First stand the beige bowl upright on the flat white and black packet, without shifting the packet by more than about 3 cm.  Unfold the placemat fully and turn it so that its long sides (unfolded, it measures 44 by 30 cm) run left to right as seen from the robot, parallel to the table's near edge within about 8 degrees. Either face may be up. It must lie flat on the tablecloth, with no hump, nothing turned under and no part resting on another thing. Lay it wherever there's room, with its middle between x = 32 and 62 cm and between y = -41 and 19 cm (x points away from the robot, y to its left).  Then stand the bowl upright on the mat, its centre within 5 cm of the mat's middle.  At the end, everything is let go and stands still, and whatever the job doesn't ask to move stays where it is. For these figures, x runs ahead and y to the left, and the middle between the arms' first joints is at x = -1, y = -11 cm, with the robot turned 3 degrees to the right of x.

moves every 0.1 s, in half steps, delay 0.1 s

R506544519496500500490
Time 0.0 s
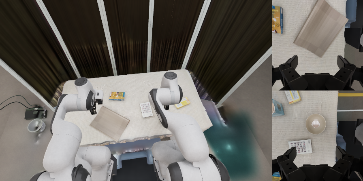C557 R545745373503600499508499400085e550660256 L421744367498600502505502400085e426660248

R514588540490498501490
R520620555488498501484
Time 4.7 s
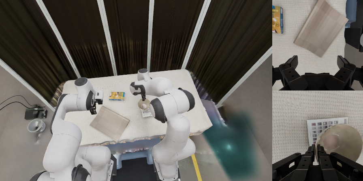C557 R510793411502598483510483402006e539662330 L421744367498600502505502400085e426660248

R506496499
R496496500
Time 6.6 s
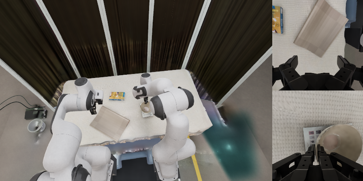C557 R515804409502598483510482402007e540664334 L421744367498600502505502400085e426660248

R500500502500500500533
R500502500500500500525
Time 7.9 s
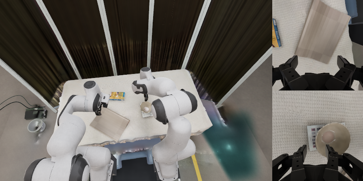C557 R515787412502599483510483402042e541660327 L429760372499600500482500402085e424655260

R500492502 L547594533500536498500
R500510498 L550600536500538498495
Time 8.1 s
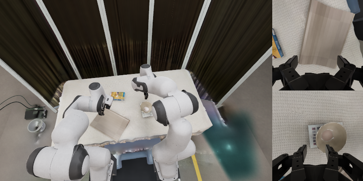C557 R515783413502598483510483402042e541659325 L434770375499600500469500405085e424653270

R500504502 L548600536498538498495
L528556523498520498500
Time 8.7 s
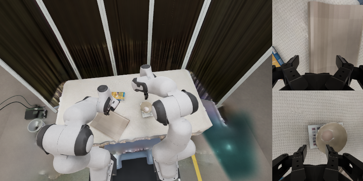C557 R515784413502598483510483402042e541659325 L441784381500600500451500413080e425652288

hold
hold
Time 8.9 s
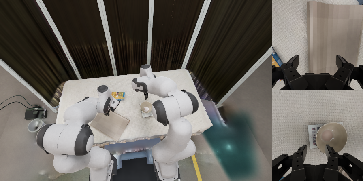C557 R515784413502598483510483402042e541659325 L441785381500600500451500413080e425652288

hold
hold
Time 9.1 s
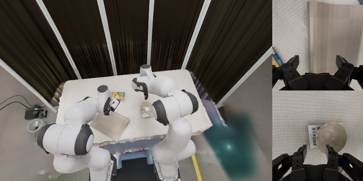C557 R515784413502598483510483402042e541659325 L441785381500600500451500413080e425652288

L500536500
L500572500
L500598500
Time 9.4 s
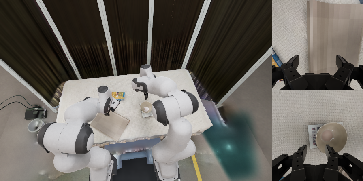C557 R515784413502598483510483402042e541659325 L441789380500600499451500413080e426652292

L500590502
L500570504
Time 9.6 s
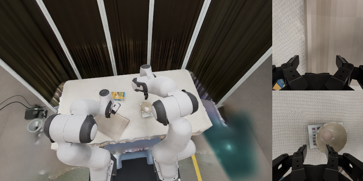C557 R515784413502598483510483402042e541659325 L441799380500600499451499413080e427654302

L500562502
L498556502
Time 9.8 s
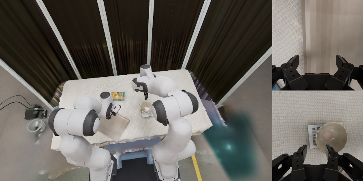C557 R515784413502598483510483402042e541659325 L441806380501600499451500413080e429656309

L498552504
L500538504
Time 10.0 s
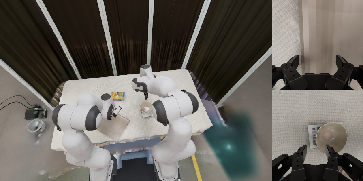C557 R515784413502598483510483402042e541659325 L441812380501600499451500413080e429658315

L500528502
L503506506502500500486
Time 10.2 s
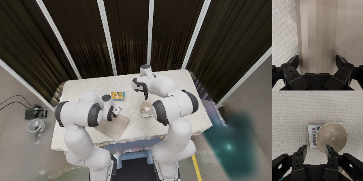C557 R515784413502598483510483402042e541659325 L441816380501600499451500413080e430660319

L507490513502500500486
L508486515500500502475
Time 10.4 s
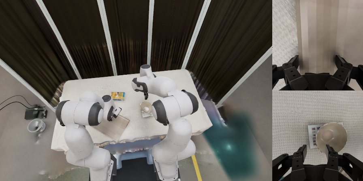C557 R515784413502598483510483402042e541659325 L441816381501600500451500413073e430660320

L509488513498500502484
L507494511500500502472
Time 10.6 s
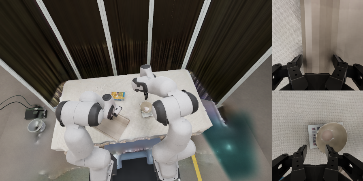C557 R515784413502598483510483402042e541659325 L442815383500600500450500413062e430660320

L507496513500500500479
L507496511500500500474
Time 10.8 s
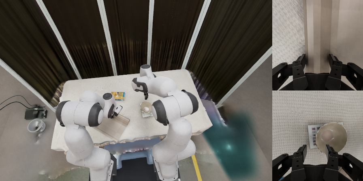C557 R515784413502598483510483402042e541659325 L443814384500600500450500413046e430660320

L507496513498500500483
L509496513500500500472
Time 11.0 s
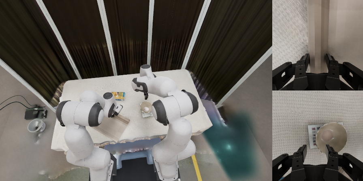C557 R515784413502598483510483402042e541659325 L444814386500600500450500413035e431660320

L509496513498500500479
L507498509500500500478
